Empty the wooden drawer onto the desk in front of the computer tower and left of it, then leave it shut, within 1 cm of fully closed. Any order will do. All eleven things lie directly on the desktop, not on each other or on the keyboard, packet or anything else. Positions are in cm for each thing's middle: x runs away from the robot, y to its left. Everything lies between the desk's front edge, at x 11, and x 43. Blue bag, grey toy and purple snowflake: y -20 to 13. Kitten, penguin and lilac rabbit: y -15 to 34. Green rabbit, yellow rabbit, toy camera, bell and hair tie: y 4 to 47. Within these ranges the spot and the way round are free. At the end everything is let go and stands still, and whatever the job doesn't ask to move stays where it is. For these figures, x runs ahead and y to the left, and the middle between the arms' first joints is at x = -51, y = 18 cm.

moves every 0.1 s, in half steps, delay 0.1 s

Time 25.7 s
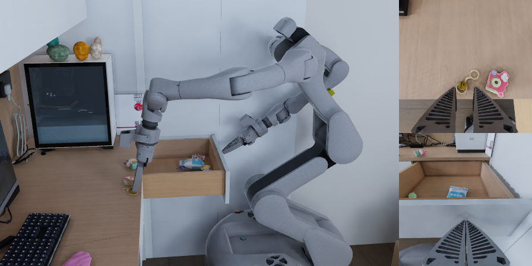C520 R533710748418557493492500600000e667605744 L444686615477597498491500600038e533572594

L564432583486550495516
L577448602483566490508e494444522
L575464602481574490500e484444541
L563470598481578492500
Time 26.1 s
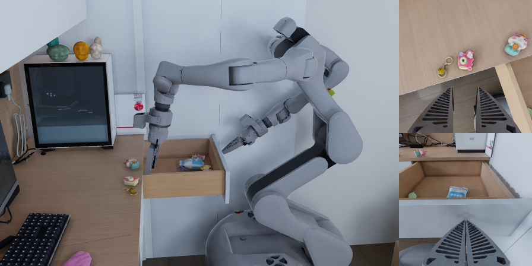C520 R533710748418557493492500600000e667605744 L457678631481598497526508596052e534565594

L561480594481576492500
L566498591481576488500
L568508591483578486500e480438582
L564506591485578489500
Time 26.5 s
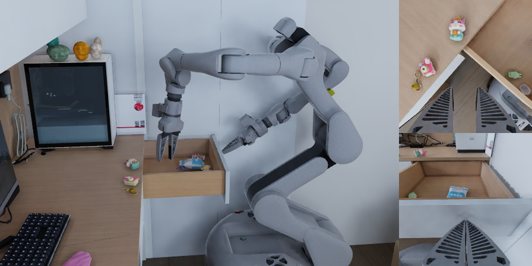C520 R533710748418557493492500600000e667605744 L472677651487599493576514563052e529557607

L559504596485582489500e486458581
L569524595485582487500e487466591
L569536597485582487500
L567554599489580487500
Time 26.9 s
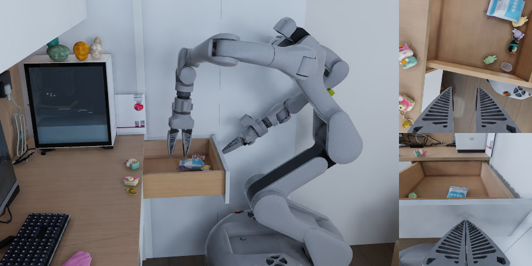C520 R533710748418557493492500600000e667605744 L484682669491599490599510512052e526551624

L563572594491578485500
L553594571493564487500
L539606554497548492500
L527594529499526494500
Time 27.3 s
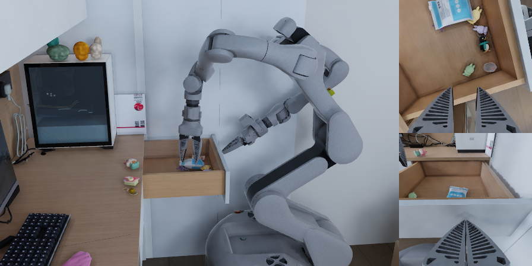C520 R533710748418557493492500600000e667605744 L493699682494599488594502467052e524554640

L519576514500508496500
L506542503
L504516502
L498504502
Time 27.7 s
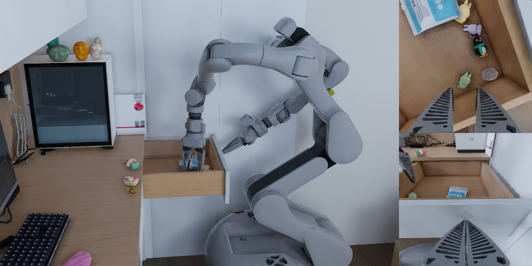C520 R533710748418557493492500600000e667605744 L496708684496599489593499464052e522562644

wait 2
L498528504500504502500
L497556506
L504562504500504500500
L504556504
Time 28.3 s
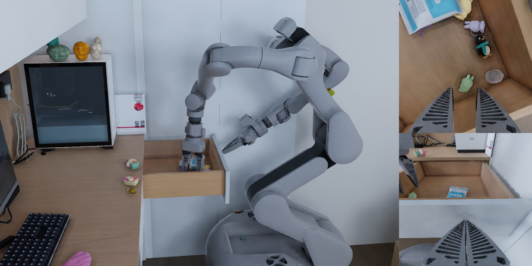C520 R533710748418557493492500600000e667605744 L495717684495599488592501462052e522567646

L504540502
L504528502
L502514502500500500460
L500504500500500500460
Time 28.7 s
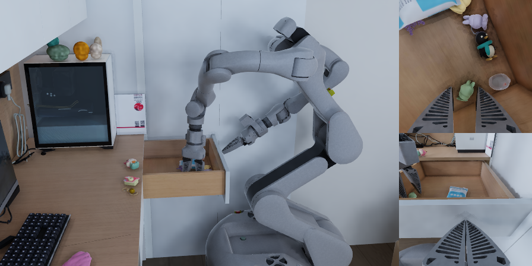C520 R533710748418557493492500600000e667605744 L495722685495599489592500462034e521572647

L500500500500500500466
L498500500500500500477
L498500500500500500477
L500500500500500500477
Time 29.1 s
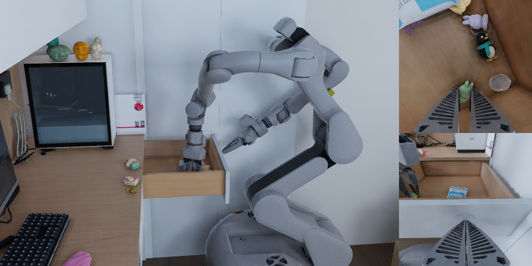C520 R533710748418557493492500600000e667605744 L495722685495599489592500462023e521572648

L500486500
L500472500
L498444498
L498422496
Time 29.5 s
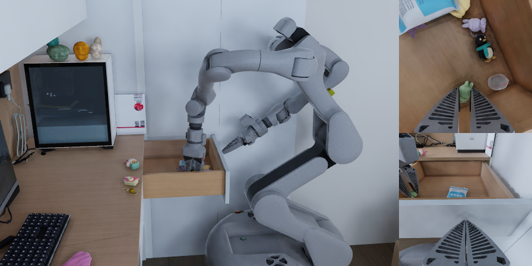C520 R533710748418557493492500600000e667605744 L496718686495599489592500461024e522568646

L492414495e505446470
L493414493e507448471
L493450491
L493482493
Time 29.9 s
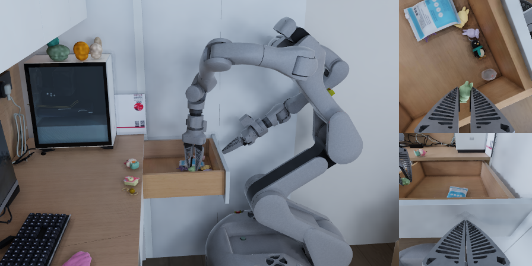C520 R533710748418557493492500600000e667605744 L496704686495599489592500461023e522560643

L498496496
L500498496
L500498496
L500498496
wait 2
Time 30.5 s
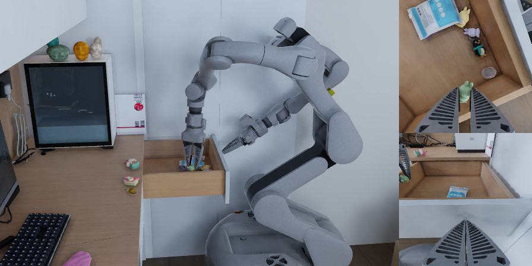C520 R533710748418557493492500600000e667605744 L495703685495599489592500461023e523558642

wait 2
L474478496
L447456489
L400446476
L375446468500502504490
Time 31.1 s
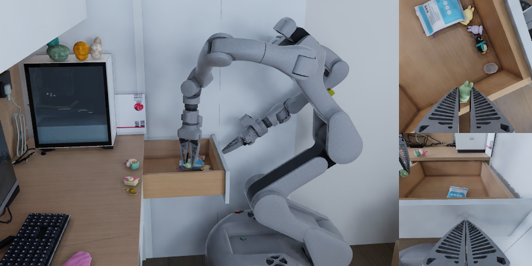C520 R533710748418557493492500600000e667605744 L489698683496599488592499462023e524555641

L363450459501510512490
L364456453502518518490e499496464
L371462439502520520490e497498447
L376468430500520520490
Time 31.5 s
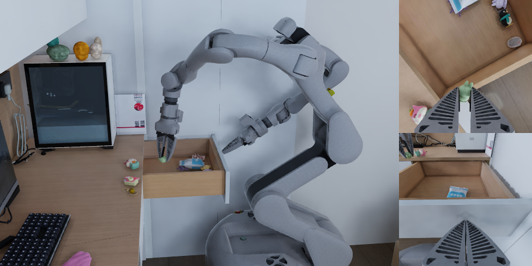C520 R533710748418557493492500600000e667605744 L459687672483598490587510452023e524552636

L385476419498522522490
L384474414500524524490
L393480405498520522490e502512438
L397484400498518520490e502522442
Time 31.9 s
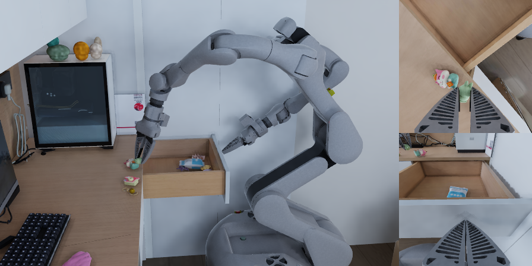C520 R533710748418557493492500600000e667605744 L434681654466594492576522439023e524553627

L415506397499510510490
L428516397
L444530416
L462542434
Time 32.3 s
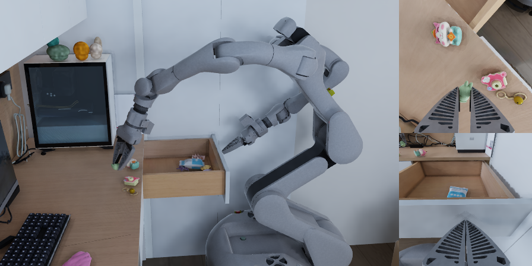C520 R533710748418557493492500600000e667605744 L418682635461592493572526436023e523560622

L483544466
L495538485
L502526498500504500526e498518496
L504516500500504500526e501510492
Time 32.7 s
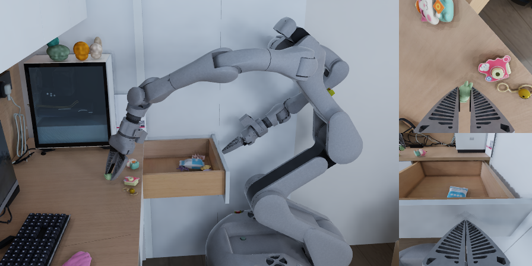C520 R533710748418557493492500600000e667605744 L415688630461592493572526435025e522566623

L504508500500502500523
L502506500498500500505
L502504500
hold
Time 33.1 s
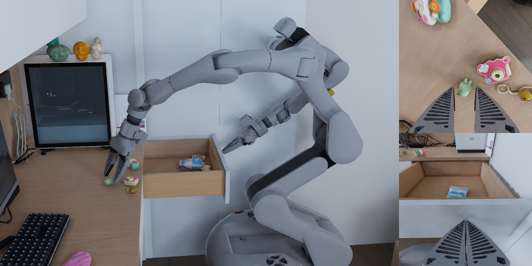C520 R533710748418557493492500600000e667605744 L415689630461592493572526435047e522567622

hold
hold
L517476514
L533450529
L554440563506496499537
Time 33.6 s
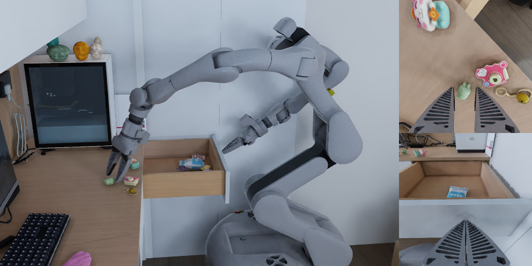C520 R533710748418557493492500600000e667605744 L420686633461592493571525434047e523563620

L572450591511494495537
L580472610515490493520
L577488614519488492500e509484485
L579504614521486488500e501504486
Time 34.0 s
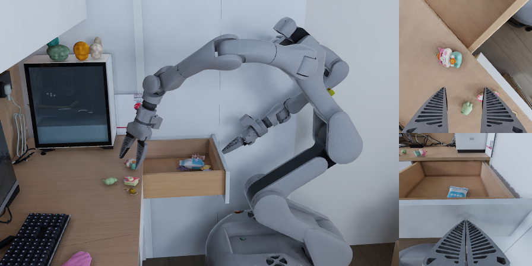C520 R533710748418557493492500600000e667605744 L433680652465594499575528440082e526554618

L584520611522484484500
L586528613522482482500
L583528617524482482500
L581532616524484480500e487544505
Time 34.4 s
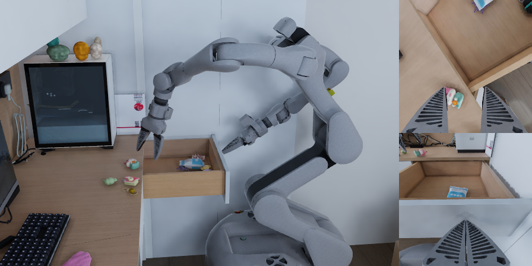C520 R533710748418557493492500600000e667605744 L451683679475596513586528457082e525557617

L581536616524484480500e485554507
L588546613522482478500
L587546617522482476500
L583544619520484476500
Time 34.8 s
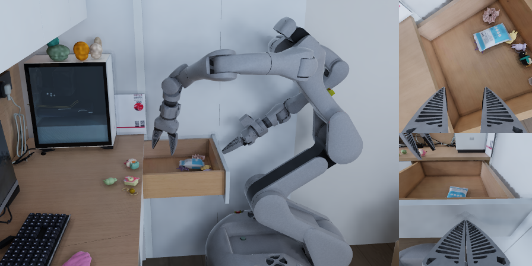C520 R533710748418557493492500600000e667605744 L466689703486595527594521472082e522567620

L581544616520484478500
L583546617518484478500e491582533
L585548617516486477500e494590538
L587554615514488477500
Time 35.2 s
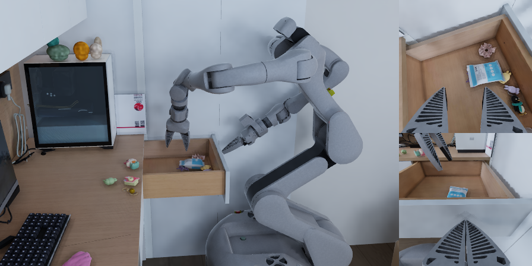C520 R533710748418557493492500600000e667605744 L481696727496592539598511485082e520580628

L587552617514488479500
L581546614509492485500
L578544608505496488500
L562534586503498494500
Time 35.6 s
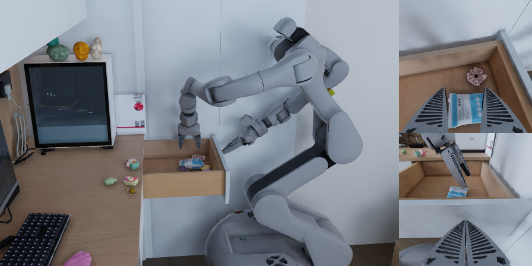C520 R533710748418557493492500600000e667605744 L495705750502589546600501492082e521593639

L548526565e516538548
L527512535e510524523
L515506511
hold
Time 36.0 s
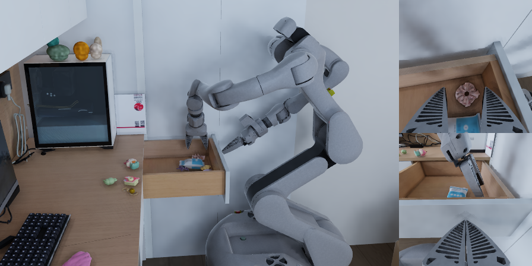C520 R533710748418557493492500600000e667605744 L501708758503589546600500492082e523599647

hold
hold
L506526499500502500500
L512554499502504500500
L512560503
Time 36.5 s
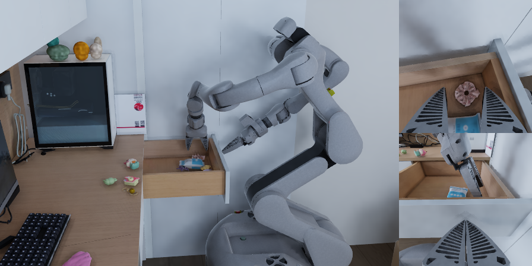C520 R533710748418557493492500600000e667605744 L502713757503589546600501491082e524601647

L508552503
L506536505
L506524505
L504512504500502500460
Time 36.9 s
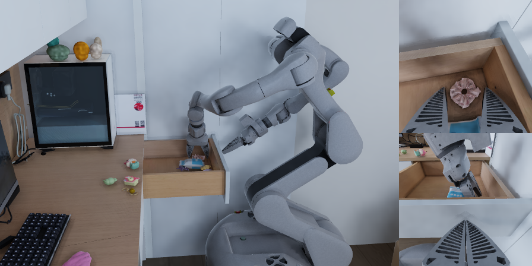C520 R533710748418557493492500600000e667605744 L502721757504588547600501491082e526605649

L502504502500502500460
L502500504500502500460
L500500502500502500460
L500498502502500500460
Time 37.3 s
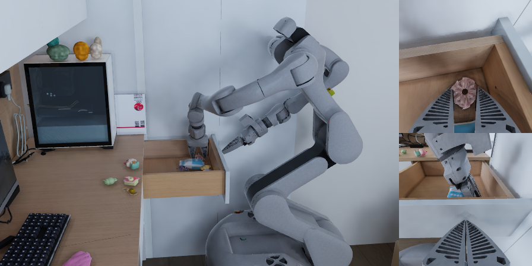C520 R533710748418557493492500600000e667605744 L503722757505589546600500490050e526605650

L498498502502500500460
L498484502
L500470502
L500444500
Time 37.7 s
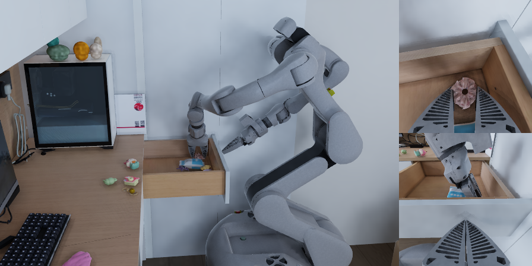C520 R533710748418557493492500600000e667605744 L503720758505588547599500490050e525604649

L498426496
L494420495
L495422493e490476479
L495454493e495490485
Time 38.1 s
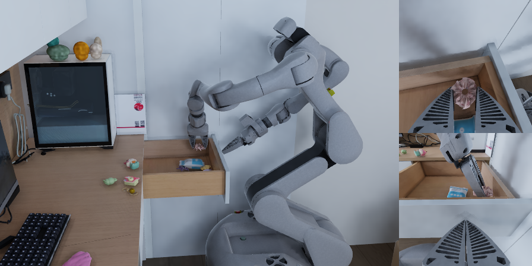C520 R533710748418557493492500600000e667605744 L503703759505588547599500490050e523598646

L499490492
L501502494
L500502496
L500502496
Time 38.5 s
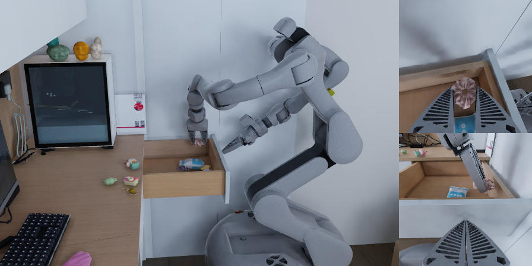C520 R533710748418557493492500600000e667605744 L503702758505588547599500490050e523597644

L500502496
L500502496
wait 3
L484478478
L466458459
L433444427498492502490
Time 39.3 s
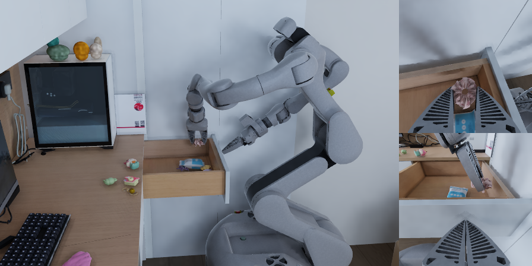C520 R533710748418557493492500600000e667605744 L500699754505588547599500490050e522595640

L415442405496484504490
L406446390494476503490
L406452389494472503490
L404458386493468505490
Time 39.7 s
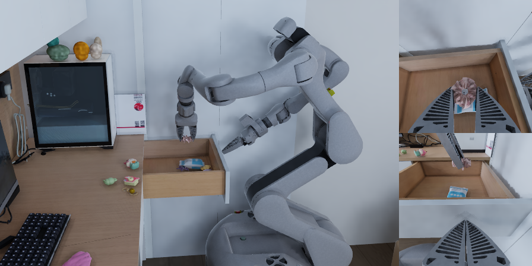C520 R533710748418557493492500600000e667605744 L483688734497590544600501504050e521588627

L406460387493466505490
L407464385495462506490
L407468385495460506490
L413478383497462506490
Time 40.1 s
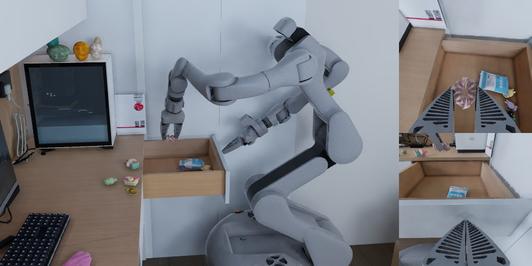C520 R533710748418557493492500600000e667605744 L464679712482591538595507530050e523585615

L413480385499462506490e515494453
L413486383499460506490e516492455
L405482382501460508490
L405486380503462508490
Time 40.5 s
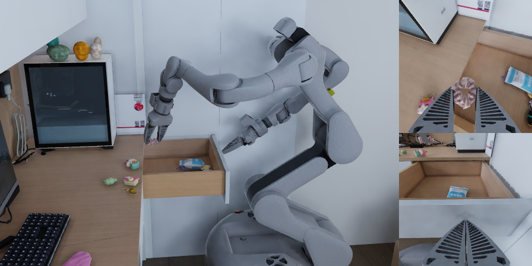C520 R533710748418557493492500600000e667605744 L445674689467589531583512554050e526585606

L411498381503464506490
L411508385505468507490
L408514389507470509490
L414530393505474509490e507496487
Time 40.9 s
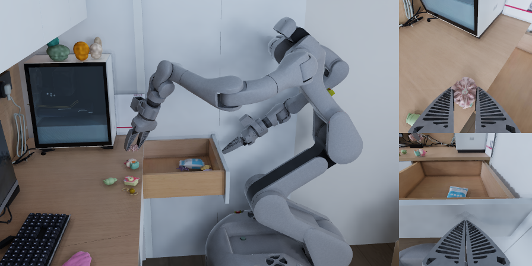C520 R533710748418557493492500600000e667605744 L427674666456586525568513572050e528586601

L423544404505480507490e500496498
L438544432504488504490
L456552454
L479544484
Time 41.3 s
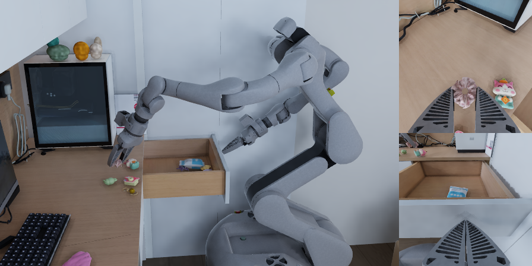C520 R533710748418557493492500600000e667605744 L416684651452585522560513579050e529586600

L490530497
L495518506500502502529
L498510504500502502529
L500504504502500500525
